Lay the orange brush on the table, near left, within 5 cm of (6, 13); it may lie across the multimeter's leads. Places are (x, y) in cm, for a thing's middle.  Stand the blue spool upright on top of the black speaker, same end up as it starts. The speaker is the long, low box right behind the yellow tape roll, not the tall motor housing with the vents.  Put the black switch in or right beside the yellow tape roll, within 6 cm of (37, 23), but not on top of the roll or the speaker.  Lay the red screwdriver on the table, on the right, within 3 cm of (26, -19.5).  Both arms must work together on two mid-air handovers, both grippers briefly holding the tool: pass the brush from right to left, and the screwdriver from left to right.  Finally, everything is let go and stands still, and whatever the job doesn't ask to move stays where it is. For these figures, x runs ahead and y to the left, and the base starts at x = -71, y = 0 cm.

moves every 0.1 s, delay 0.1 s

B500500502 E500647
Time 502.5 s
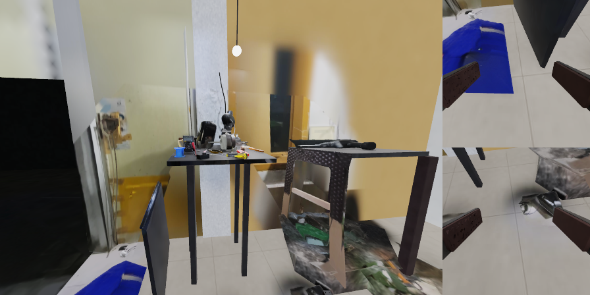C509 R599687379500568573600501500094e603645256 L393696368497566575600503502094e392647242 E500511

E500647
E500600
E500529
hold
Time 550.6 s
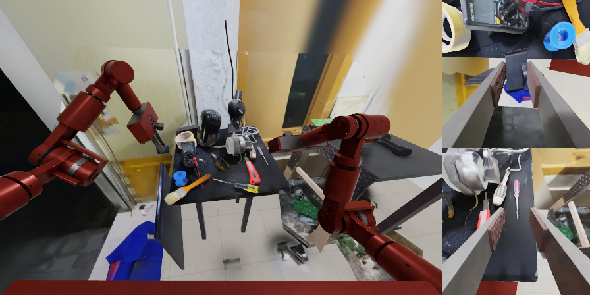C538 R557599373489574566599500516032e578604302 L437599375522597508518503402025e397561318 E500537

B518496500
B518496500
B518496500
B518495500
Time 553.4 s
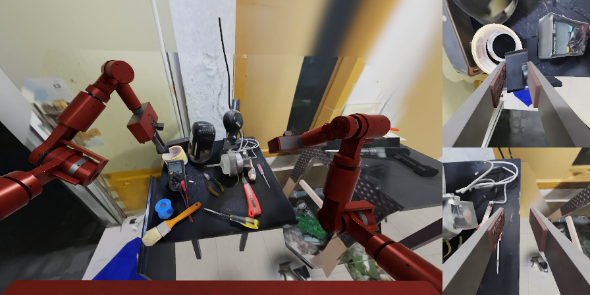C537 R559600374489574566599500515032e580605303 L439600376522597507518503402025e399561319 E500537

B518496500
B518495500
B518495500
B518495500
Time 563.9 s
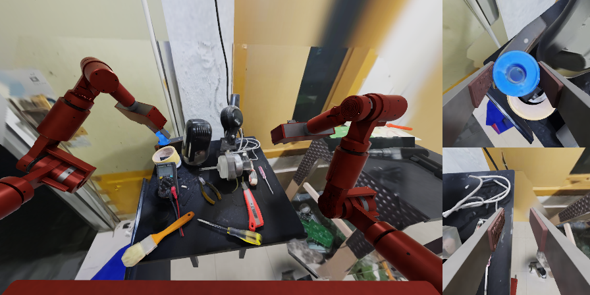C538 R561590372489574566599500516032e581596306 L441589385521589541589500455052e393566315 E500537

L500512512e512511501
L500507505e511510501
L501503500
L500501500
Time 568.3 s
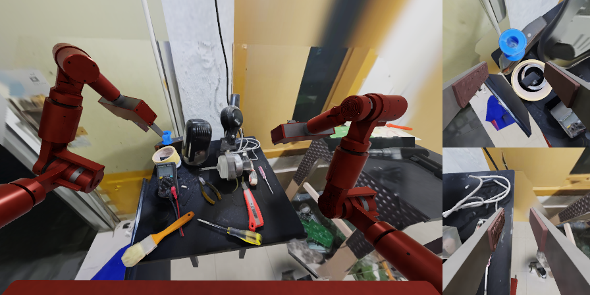C538 R561590372489574566599500516032e581596306 L436581376520588543591501458072e398569315 E500537

hold
hold
hold
hold
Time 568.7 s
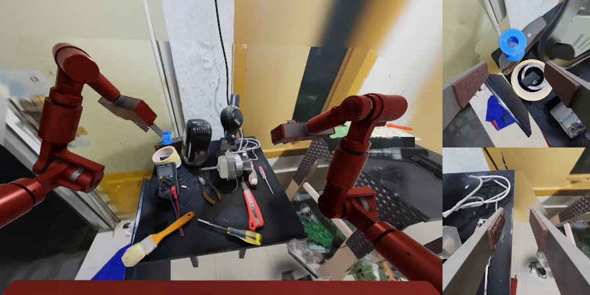C538 R561590372489574566599500516032e581596306 L436581376520588543591501457072e398569315 E500537

hold
hold
hold
hold
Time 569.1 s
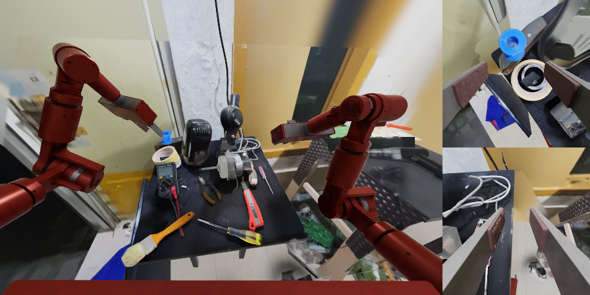C538 R561590372489574566599500516032e581596306 L436581376520588543591501457072e398569315 E500537

hold
hold
hold
hold
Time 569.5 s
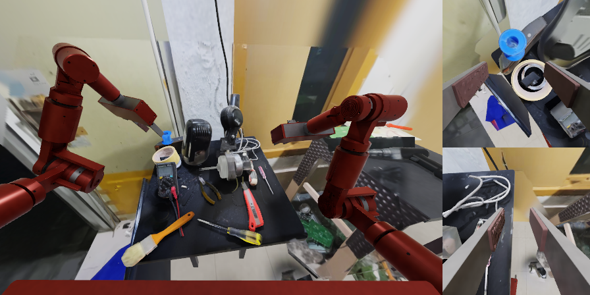C538 R561590372489574566599500516032e581596306 L436581376520588543591501457072e398569315 E500537

done
